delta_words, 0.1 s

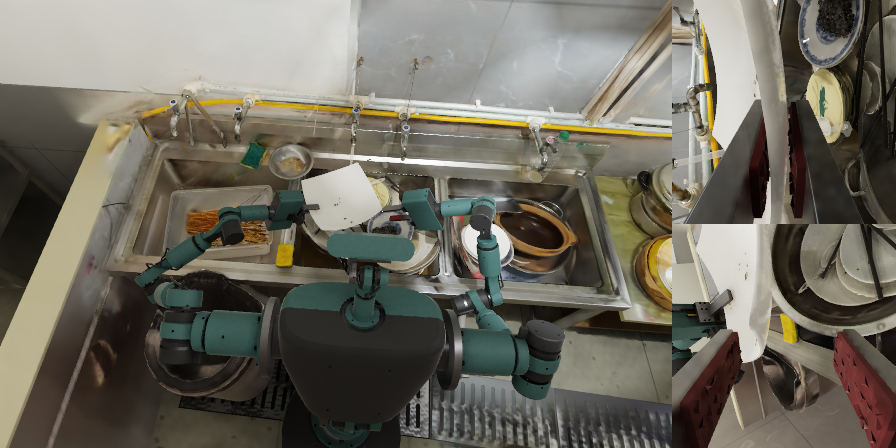R 183 1062 590, -83 52 19, 49 85 -18, 40. L -51 1100 628, 87 39 31, -36 92 -17, 6. Camera 1464, 1 89 46, 100 -2 0

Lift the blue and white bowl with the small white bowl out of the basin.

R right 37 down 25 near 15 tipaway 3 ccw 1 tipright 6 open 1 L left 23 up 8 away 5 tipnear 3 ccw 11 close 6
